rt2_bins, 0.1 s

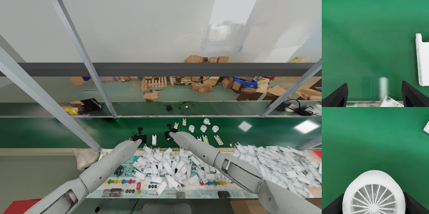R 655 -27 93, 47 10 -87, 21 -98 0, 59. L 593 242 129, 55 1 -83, 0 -100 -1, 59. Base. Camera 157 62 927, 74 0 -67, 0 -100 0

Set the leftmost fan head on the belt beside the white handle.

0 128 130 125 126 128 126 203 128 127 128 128 128 128 86 128 128 128
